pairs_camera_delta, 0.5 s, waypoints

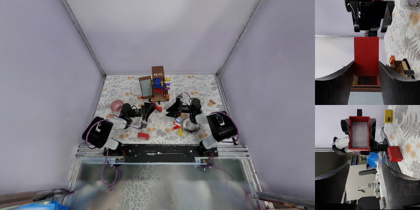R 74 51 870, -99 -7 8, 4 49 87, 74. L -23 15 876, 100 -7 0, 3 50 87, 49. Camera 957, -2 -51 -86

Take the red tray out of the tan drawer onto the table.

R: position x=-3 y=-11 z=-2 rotation rx=-2.1 ry=-0.7 rz=+1.1 grip=+1 | L: position x=+5 y=+10 z=+5 rotation rx=-0.4 ry=+0.6 rz=+2.0 grip=-43
